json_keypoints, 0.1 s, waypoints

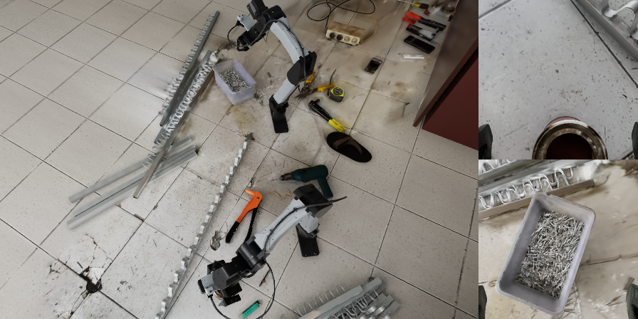R 152 -515 318, 40 -40 -82, -71 -71 -1, 97. L 382 515 127, 54 19 -82, 35 -94 1, 96. Camera 325 724 1282, -6 -53 -85, -99 11 0
{"right": {"points": [103.8, -467.6, 416.9, 193.8, -473.7, 318.4, 110.9, -556.7, 317.7]}, "left": {"points": [317.0, 491.9, 225.3, 402.2, 460.2, 127.7, 362.1, 569.4, 126.5]}}

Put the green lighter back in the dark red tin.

{"right": {"points": [102.9, -467.6, 415.9, 193.0, -472.8, 317.2, 110.0, -557.0, 316.7]}, "left": {"points": [312.3, 517.6, 222.4, 365.2, 481.2, 108.1, 322.0, 577.4, 106.1]}}
